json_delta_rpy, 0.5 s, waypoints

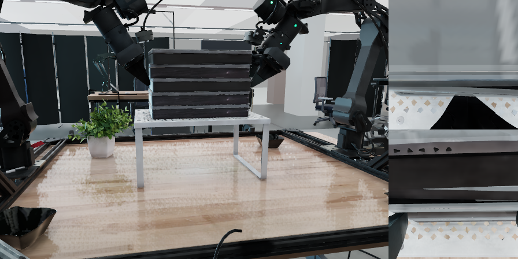R -20 -119 237, 0 62 -79, 100 0 1, 79. L 21 143 239, 1 -53 -85, -100 -1 -1, 0. Camera -771 172 266, 96 -19 -19, -19 -98 0

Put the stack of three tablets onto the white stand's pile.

{"right": {"position": {"x": 0.1, "y": -3.3, "z": -3.4}, "rotation": {"roll": -0.6, "pitch": 0.0, "yaw": 0.4}}, "left": {"position": {"x": 1.0, "y": 5.6, "z": -3.4}, "rotation": {"roll": 0.9, "pitch": -0.1, "yaw": 0.1}}}
